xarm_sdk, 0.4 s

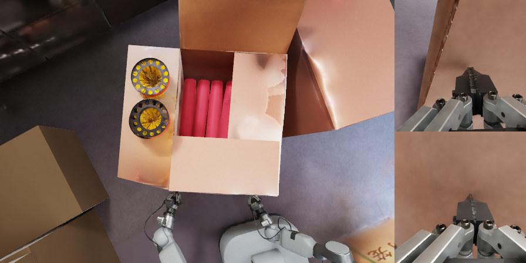R 414 20 389, 93 19 -30, 28 -90 32, 0. L 541 422 472, 76 -46 -46, -30 -88 38, 0. Camera 723 268 1794, 8 -2 -100, -24 -97 0
right.set_servo_cartesian([414.3, 19.9, 389.1, 133.3, -63.8, 61.1])
right.set_gripper_position(0)
left.set_servo_cartesian([541.5, 421.9, 472.2, 140.5, -53.1, 14.7])
left.set_gripper_position(0)

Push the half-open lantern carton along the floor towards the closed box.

right.set_servo_cartesian([431.1, 25.3, 402.7, 133.9, -63.9, 59.7])
left.set_servo_cartesian([559.9, 419.0, 495.8, 140.3, -54.2, 16.7])
